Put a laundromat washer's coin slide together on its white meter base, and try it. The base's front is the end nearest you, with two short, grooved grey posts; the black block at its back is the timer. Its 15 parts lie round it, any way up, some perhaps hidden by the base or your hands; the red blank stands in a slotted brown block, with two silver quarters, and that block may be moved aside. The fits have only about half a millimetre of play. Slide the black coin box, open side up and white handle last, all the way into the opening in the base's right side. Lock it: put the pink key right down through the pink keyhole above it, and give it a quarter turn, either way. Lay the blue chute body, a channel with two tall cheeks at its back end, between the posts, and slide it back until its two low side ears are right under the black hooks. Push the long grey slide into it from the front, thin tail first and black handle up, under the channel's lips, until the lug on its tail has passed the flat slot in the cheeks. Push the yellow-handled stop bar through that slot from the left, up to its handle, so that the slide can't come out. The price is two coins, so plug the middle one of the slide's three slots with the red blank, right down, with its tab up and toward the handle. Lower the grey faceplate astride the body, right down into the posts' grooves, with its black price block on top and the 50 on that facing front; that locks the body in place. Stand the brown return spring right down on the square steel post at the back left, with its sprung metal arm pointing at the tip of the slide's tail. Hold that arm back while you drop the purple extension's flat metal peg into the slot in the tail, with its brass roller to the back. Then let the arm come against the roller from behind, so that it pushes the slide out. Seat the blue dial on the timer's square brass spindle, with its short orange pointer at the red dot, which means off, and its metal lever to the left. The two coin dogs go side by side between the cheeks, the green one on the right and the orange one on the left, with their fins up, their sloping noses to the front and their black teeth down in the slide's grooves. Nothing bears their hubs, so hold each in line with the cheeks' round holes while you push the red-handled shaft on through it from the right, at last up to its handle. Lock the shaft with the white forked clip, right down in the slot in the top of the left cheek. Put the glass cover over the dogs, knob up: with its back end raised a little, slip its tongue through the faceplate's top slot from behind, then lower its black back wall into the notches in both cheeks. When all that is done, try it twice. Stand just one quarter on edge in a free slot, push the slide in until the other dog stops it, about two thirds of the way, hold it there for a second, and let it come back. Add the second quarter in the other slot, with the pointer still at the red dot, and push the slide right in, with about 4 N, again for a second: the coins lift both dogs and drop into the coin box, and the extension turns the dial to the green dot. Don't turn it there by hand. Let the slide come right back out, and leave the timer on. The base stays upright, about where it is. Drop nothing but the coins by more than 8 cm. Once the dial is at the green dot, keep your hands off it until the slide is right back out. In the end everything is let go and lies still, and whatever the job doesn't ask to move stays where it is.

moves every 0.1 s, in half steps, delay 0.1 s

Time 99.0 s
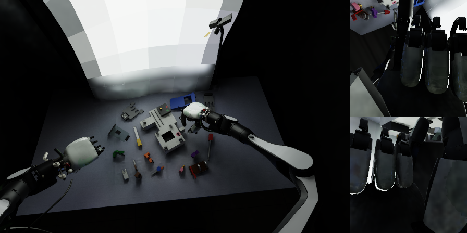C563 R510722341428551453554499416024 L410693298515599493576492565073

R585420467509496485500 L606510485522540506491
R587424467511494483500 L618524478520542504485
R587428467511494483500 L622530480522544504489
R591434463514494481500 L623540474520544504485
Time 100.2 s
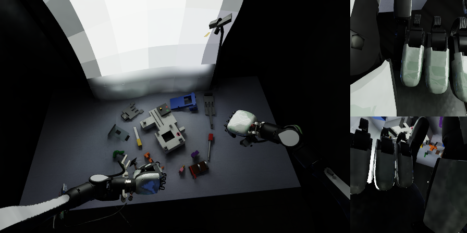C563 R564694313464583457567490426024 L475715289514594531597493477035

R536498475496506496500 L606578477518538503500
R507500493 L600588478516536503500
R498500496 L596592480516534503500
L561560485508520503500
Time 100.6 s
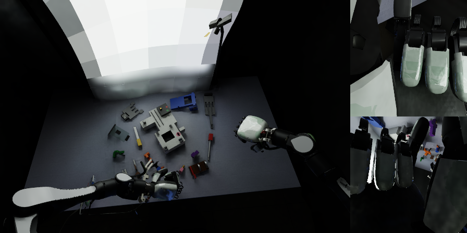C563 R568694310465583456565488425024 L492730286520590539589501454035

L529524490500508500500
L506504497
hold
hold
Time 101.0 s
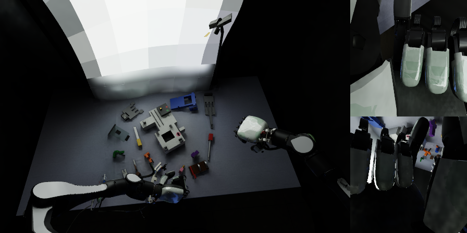C563 R569694310465583456565487425024 L496733285521590538587501451035

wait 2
L507504513
L512508523502500498500
L519516534
L521524536
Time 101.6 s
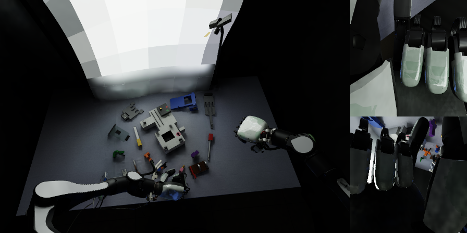C563 R569694310465583456565487425024 L497735289521590539587501451035

L520522530
L518518522
L511510509500500500468
L508504503500500500468
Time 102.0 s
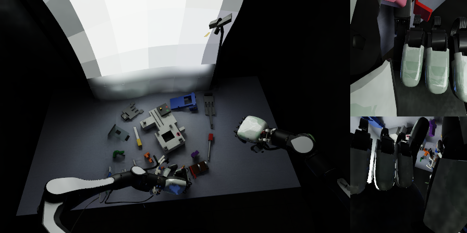C563 R569694310465583456565487425024 L500739294521589540588501452022

L502500498500500500480
L502500498500502500491
L502500498500500500491
L500500500500500500491
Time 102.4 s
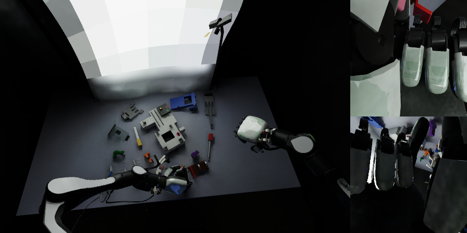C563 R569694310465583456565487425024 L500739294521589540587501451013

L500498498
L498496498
L498484500
L498474500
L498454502
L498440502
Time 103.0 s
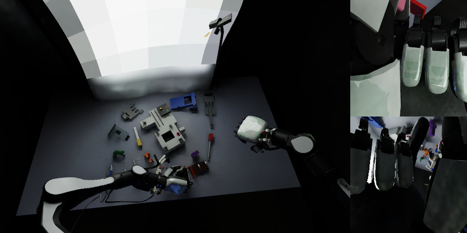C563 R569694310465583456565487425024 L500734293521590539587501451013

L498456502
L498480502
L496500500
hold
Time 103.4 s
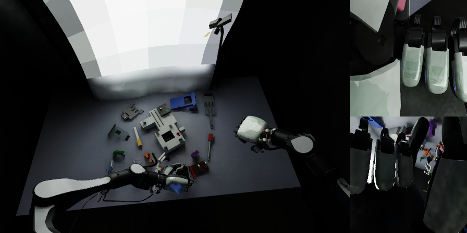C563 R569694310465583456565487425024 L501728293522589540587501451013

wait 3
L498500500494498501491
L498500500488496503491
L496498504473488506491
L494498505463484509491
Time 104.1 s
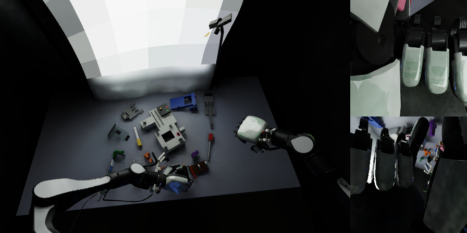C563 R569694310465583456565487425024 L499730292516594529590498456013

L496494506455482508491
L500496502449482510491
L500496502445480511491
L500496500445480511491
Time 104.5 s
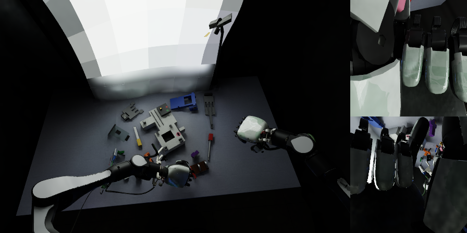C563 R569694310465583456565487425024 L498730292507600497595492471013

L500496504445480509491
L498498504445480511491
L498500504445480511491
L500500504443480511491
